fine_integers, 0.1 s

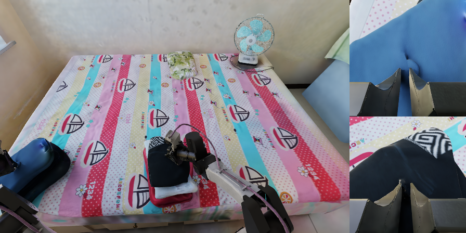R 368 -30 174, 50 76 -42, 84 -54 3, 13. L 373 689 158, 74 27 -61, 35 -94 1, 13. Camera -58 -37 894, 68 -4 -73, -7 -100 -1
36838,-2994,17353,-19991,-11171,-13050,1299,37268,68883,15845,-26513,-4769,-13046,1266

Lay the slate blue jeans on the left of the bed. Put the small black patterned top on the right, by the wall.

36213,-3556,17312,-18972,-12582,-11513,0,36315,68320,15037,-25879,-7602,-11353,0
